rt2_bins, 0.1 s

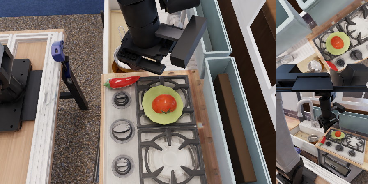R 322 35 76, 24 -3 -97, -54 -84 -11, 55. Camera 299 -272 506, 3 45 -89, 100 -7 0

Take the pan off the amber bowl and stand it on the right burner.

0 125 138 125 131 132 115 118
